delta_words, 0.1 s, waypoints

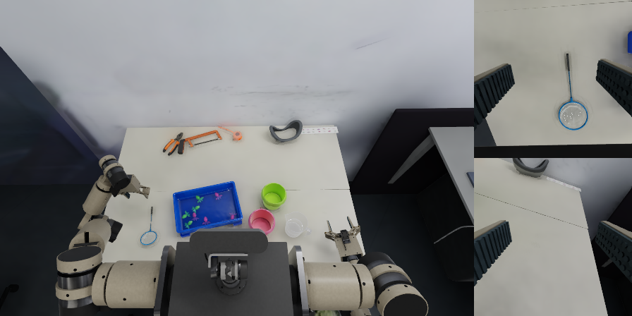R 416 1129 381, -1 35 94, 95 -28 11, 76. L -463 1115 486, 1 100 2, 100 -1 0, 76. Camera 1241, -1 85 52, 100 2 0

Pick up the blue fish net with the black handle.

L right 5 down 15
